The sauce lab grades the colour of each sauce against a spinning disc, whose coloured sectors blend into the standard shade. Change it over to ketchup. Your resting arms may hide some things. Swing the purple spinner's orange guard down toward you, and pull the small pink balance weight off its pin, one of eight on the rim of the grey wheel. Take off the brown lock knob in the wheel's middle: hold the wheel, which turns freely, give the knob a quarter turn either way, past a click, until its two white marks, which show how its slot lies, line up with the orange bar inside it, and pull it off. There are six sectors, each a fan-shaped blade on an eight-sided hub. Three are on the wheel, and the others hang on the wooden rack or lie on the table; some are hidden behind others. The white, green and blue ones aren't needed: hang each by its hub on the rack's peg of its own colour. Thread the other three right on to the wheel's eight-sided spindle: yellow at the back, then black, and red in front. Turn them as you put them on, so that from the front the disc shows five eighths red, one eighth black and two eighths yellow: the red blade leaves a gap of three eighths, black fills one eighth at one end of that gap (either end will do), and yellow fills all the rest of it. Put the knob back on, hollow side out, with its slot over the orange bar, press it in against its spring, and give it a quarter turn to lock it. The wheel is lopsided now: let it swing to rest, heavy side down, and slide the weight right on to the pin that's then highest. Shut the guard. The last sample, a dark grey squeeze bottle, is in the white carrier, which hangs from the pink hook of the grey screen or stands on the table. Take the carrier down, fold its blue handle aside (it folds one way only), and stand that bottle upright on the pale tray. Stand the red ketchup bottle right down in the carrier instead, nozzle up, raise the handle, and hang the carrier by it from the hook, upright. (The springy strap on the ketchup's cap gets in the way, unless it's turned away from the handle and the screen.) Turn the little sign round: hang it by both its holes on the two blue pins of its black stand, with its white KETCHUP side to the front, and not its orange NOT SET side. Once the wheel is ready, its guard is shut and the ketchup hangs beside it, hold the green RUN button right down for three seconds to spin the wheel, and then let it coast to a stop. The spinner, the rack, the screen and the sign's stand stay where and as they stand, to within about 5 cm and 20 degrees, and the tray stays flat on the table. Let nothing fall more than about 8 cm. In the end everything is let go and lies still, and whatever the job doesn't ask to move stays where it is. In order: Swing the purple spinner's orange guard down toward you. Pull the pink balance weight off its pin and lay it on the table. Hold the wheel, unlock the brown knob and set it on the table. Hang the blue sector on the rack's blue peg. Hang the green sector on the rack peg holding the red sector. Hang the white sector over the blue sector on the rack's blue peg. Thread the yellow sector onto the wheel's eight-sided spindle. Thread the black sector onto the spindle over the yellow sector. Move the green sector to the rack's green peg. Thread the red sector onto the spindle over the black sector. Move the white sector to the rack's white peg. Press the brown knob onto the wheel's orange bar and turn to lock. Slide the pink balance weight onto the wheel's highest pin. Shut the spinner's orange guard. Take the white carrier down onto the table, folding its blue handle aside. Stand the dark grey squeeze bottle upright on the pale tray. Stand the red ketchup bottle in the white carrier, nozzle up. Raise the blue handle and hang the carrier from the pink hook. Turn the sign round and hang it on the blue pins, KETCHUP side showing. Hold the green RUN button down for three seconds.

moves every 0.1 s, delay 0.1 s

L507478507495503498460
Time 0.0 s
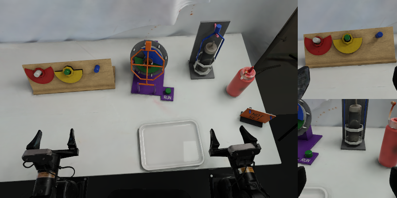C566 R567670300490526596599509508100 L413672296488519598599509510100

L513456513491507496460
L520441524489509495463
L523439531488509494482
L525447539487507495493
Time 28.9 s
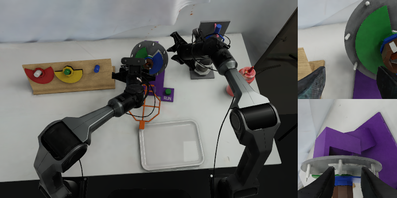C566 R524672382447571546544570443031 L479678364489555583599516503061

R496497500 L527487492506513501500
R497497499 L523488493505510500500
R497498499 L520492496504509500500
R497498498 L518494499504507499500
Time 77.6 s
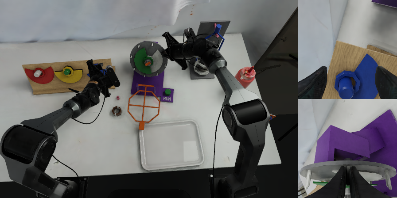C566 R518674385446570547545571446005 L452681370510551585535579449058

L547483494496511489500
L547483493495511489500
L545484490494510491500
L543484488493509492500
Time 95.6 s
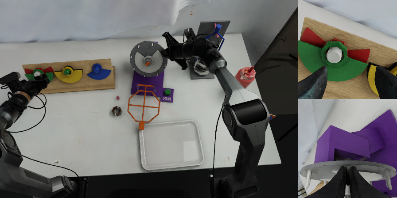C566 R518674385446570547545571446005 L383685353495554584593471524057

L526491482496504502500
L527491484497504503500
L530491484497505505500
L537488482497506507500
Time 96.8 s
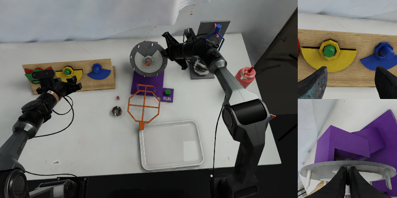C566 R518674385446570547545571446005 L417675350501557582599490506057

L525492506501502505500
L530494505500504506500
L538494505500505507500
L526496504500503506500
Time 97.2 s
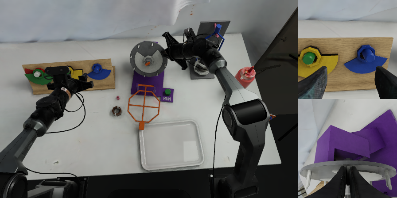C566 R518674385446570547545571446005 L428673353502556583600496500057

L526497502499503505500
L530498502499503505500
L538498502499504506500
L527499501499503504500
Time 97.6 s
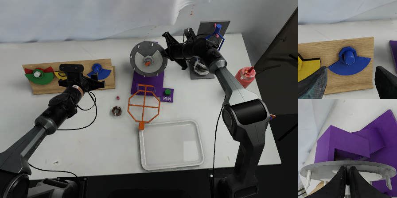C566 R518674385446570547545571446005 L440672354504557582600502494057

L527499502500503505500
L531500503500503505500
L539500504500503505500
L527499503500502504500
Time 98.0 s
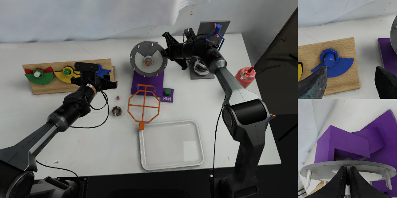C566 R518674385446570547545571446005 L450672355505557582599506490057

L527499505501502504500
L530500507501502504500
L538501509501503504500
L527500507501502503500
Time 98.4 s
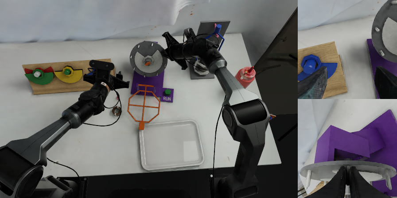C566 R518674385446570547545571446005 L461672357505557582598511486057

L526501510502502503500
L528503514502501503500
L536504517503502503500
L525502513502501502500
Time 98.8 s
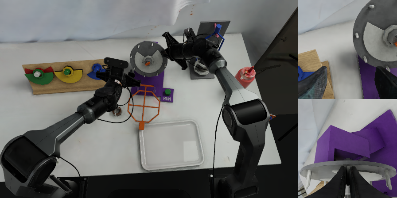C566 R518674385446570547545571446005 L471673361506557582598513483057

L525503513503501502500
L527504515504501502500
L532506516504501502500
L526504512504501501500
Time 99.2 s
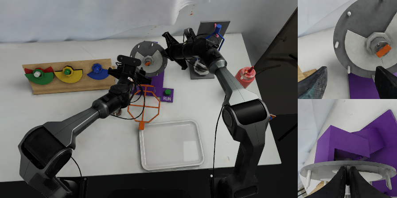C566 R518674385446570547545571446005 L482676366507555583597515481057

L519504512503501501500
L514503512503500501500
L512503513503500501500
L510503511
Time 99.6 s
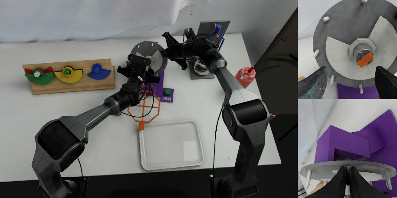C566 R518674385446570547545571446005 L487679369508554584597516480057

L508502509
L507501508
L506500507503500500500
L505499507
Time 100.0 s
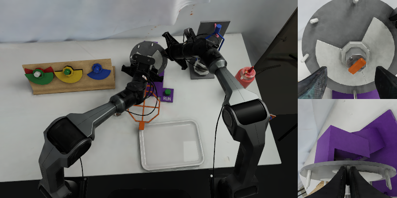C566 R518674385446570547545571446005 L490681371508553584597516480057

L505499507
L505499507
L503498505
L501497503
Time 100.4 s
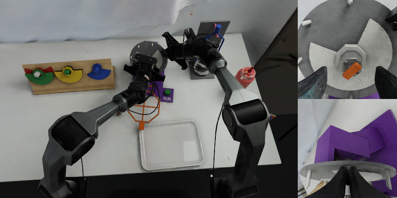C566 R518674385446570547545571446005 L492682372509553585597516480057

L500496502
L499496502
L499496502
L499496502
L499496502
L499497501
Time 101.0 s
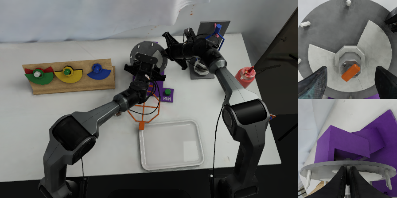C566 R518674385446570547545571446005 L492681373508552585597517480057

hold
hold
hold
hold
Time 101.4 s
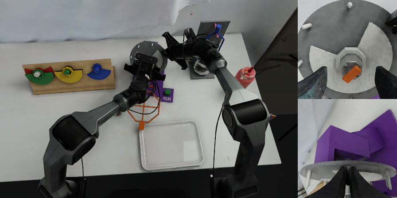C566 R518674385446570547545571446005 L492681373508552585597517480057

L500503506
L500505510501500500500
L500507512
L500508512
L499507511
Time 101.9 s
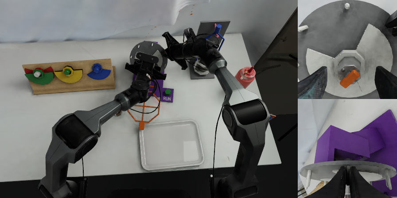C566 R518674385446570547545571446005 L493682375508551586596518481057

L499506510
L500506509500501500500
L501506509
L501505508
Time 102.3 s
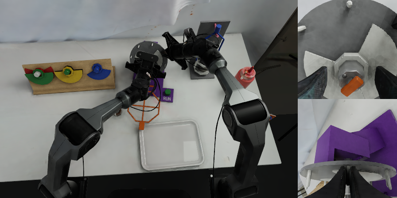C566 R518674385446570547545571446005 L493684378508550586596518481057

L500504506
L500503504
L499502503
L499502502
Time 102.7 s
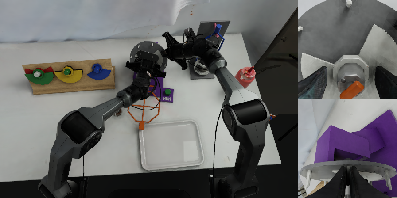C566 R518674385446570547545571446005 L493684379508550586597518481057

L499502502
L499502502
L499502502
L500501501500501500473
L500500500501501500473
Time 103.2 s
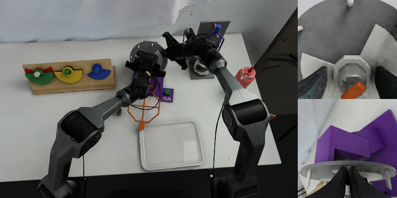C566 R518674385446570547545571446005 L493685379508551586596517480047

L501500500501501500484
L499500500500500500489
L499500500500500500489
L500500500500500500489
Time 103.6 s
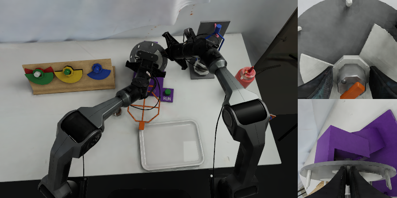C566 R518674385446570547545571446005 L493685379509550586596518480042

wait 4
L499495491
L498491484
L498489480
L497491484
L497491486
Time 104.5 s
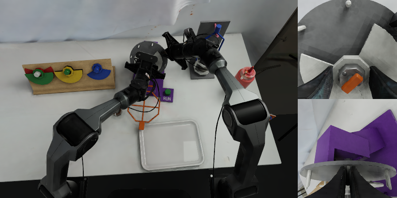C566 R518674385446570547545571446005 L492683376510550586596517478042

L497492487
L497492487
L497492488
L498492489
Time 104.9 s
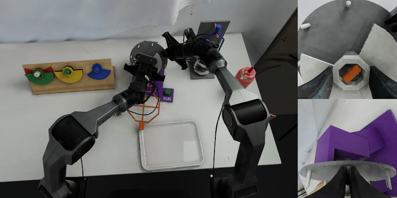C566 R518674385446570547545571446005 L492681372510551586596518478042

L498491489
L498490489
L498491491
L499492494
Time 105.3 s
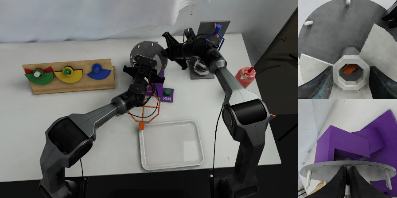C566 R518674385446570547545571446005 L491680370509551586596519478042

L500494496
L500495496
L500495497
L500494497
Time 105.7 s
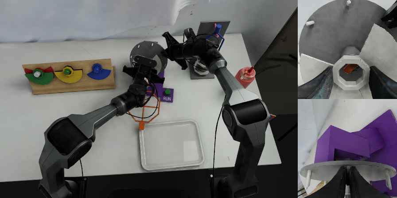C566 R518674385446570547545571446005 L491680370509551586596518479042

L501495497
L500496498
hold
hold
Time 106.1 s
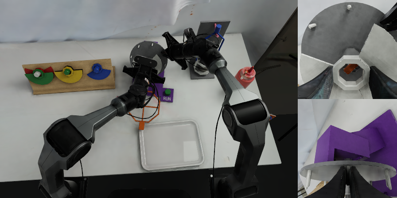C566 R518674385446570547545571446005 L491678369509550586596518480042

hold
hold
L489501490495501502490
L479500481489502504490
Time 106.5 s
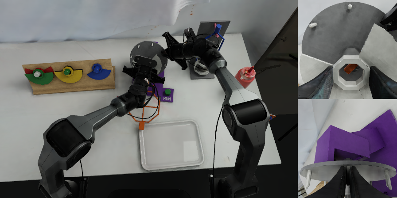C566 R518674385446570547545571446005 L491678368508551586596518480042

L475501477485505504490
L478502479484507503490
L484499482486510499490
L490495483488513497490
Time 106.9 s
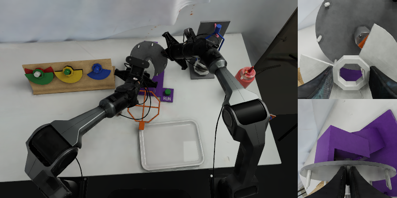C566 R518674385446570547545571446005 L482678360509565575595517474042

L494489487494516493490
L495484490499516490490
L486485500507513489490
L476487509514509489490
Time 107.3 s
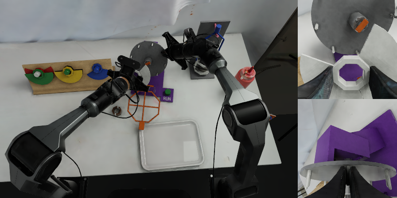C566 R518674385446570547545571446005 L479676356525569568591508458042

L469493515517502493490
L466497518517497496490
L470498517514494499490
L474497515512494501490
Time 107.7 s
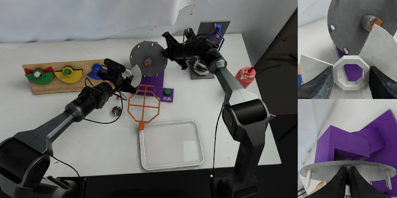C566 R518674385446570547545571446005 L468678358529558576591509459042

L469498513511492504490
L461500512510489506490
L458501512509488506490
L455503510508487508490
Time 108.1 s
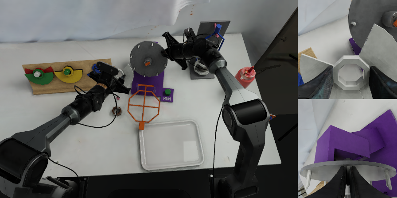C566 R518674385446570547545571446005 L460679359521555581593515466042

L453503507508486509490
L452504505507486510490
L463501505506489508490
L468502508505491507490
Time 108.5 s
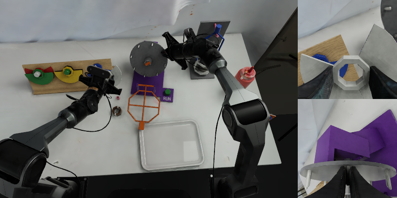C566 R518674385446570547545571446005 L447681359506552585594524478042

L471503509504492507490
L472505509503492507490
L474508508502492507490
L477508507502493506490
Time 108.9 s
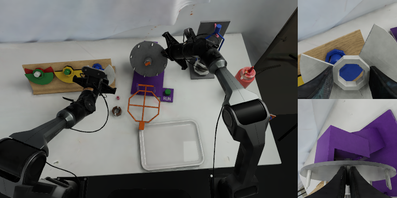C566 R518674385446570547545571446005 L441682360499550586594530484042

L480507506502494505490
L482506506502495504490
L486505508502496503490
L489504510502497503490
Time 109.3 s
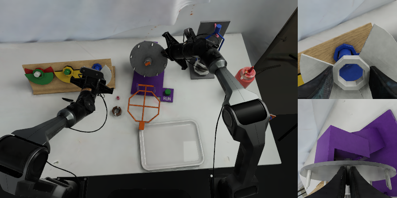C566 R518674385446570547545571446005 L437684360494550586594532488042

L492503510502498503490
L493501511502499502490
L494499512503498502490
L494498511503498502490
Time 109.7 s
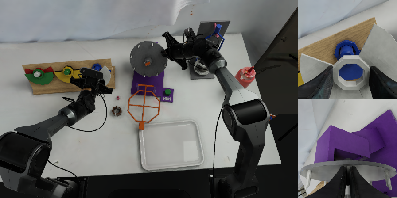C566 R518674385446570547545571446005 L437685362493551586594533488042

L495498508503499502490
L495497507503499502490
L494496507503498502490
L494497507503498502490
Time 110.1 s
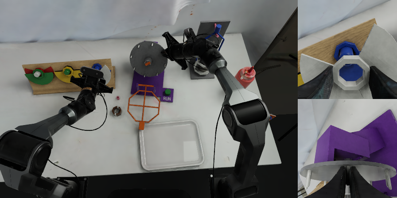C566 R518674385446570547545571446005 L437686362494551586594533487042

L494497507503498502490
L495497506502498501490
L496498503
L498499502
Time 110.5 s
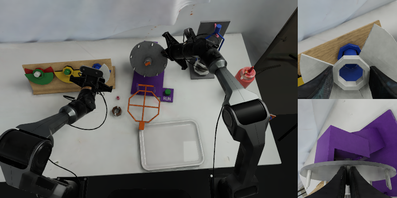C566 R518674385446570547545571446005 L436685364492549587593534489042

hold
hold
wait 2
L502502499501500500490
L504505499502499500490
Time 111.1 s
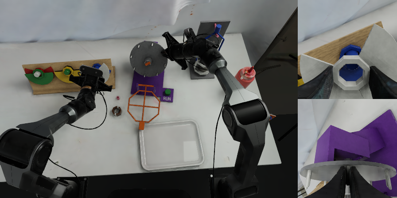C566 R518674385446570547545571446005 L435685364491549587593534490042

L503507504
L502509507
L503508508
L503504508
